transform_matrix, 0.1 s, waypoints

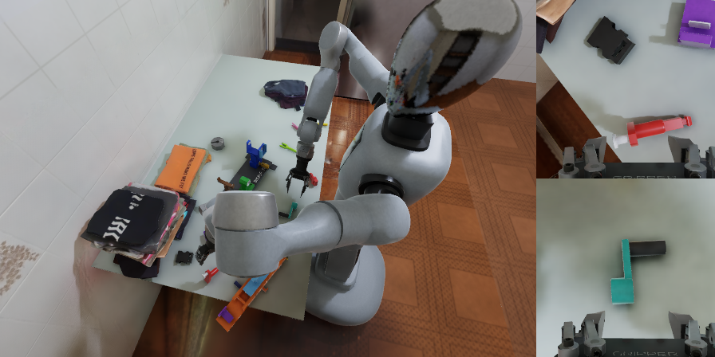R 245 -58 53, -2 54 -84, 100 1 -2, 61. L 433 371 135, 21 25 -95, -50 -80 -32, 61. Camera 134 540 1041, 21 -53 -82, -93 -38 0
right matrix: -0.004 1.000 -0.022 0.245 0.843 0.015 0.537 -0.058 0.537 -0.017 -0.843 0.053; gripper: 0.061
left matrix: 0.840 -0.501 0.208 0.433 -0.541 -0.803 0.250 0.371 0.042 -0.322 -0.946 0.135; gripper: 0.061

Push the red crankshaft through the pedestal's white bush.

right matrix: -0.004 1.000 -0.021 0.245 0.844 0.015 0.537 -0.059 0.537 -0.016 -0.844 0.052; gripper: 0.062
left matrix: 0.939 -0.312 0.148 0.421 -0.345 -0.837 0.424 0.367 -0.008 -0.449 -0.894 0.134; gripper: 0.062
